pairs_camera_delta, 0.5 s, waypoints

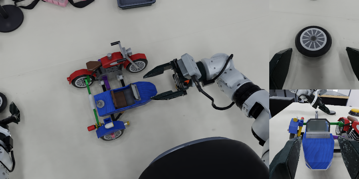R 40 -7 630, -95 30 -4, -30 -92 26, 51. L -353 55 678, -34 -57 74, 92 -38 13, 78. Camera 684, 0 -34 -94

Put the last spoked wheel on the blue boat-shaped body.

R: position x=+0 y=+0 z=+1 rotation rx=+0.1 ry=+0.2 rz=+0.7 grip=+1 | L: position x=-7 y=+2 z=+4 rotation rx=-0.4 ry=-1.2 rz=-2.6 grip=+1
